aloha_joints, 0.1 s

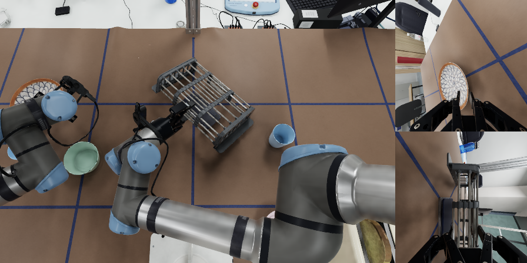R joints 16 -11 39 -127 43 54, 527 0 98, 67 -69 -28, 19 -20 96, 66. L joints -39 -106 -99 -85 -79 -28, 548 493 74, 34 56 -75, -39 -64 -66, 30. Camera 188 -17 791, 35 -1 -94, -1 -100 1
[-0.682, -1.856, -1.728, -1.479, -1.382, -0.489, 0.34, 0.276, -0.196, 0.673, -2.213, 0.749, 0.947, 0.76]

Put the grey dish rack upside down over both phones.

[-0.686, -1.855, -1.721, -1.484, -1.389, -0.494, 0.34, 0.272, -0.177, 0.635, -2.218, 0.741, 0.971, 0.30]
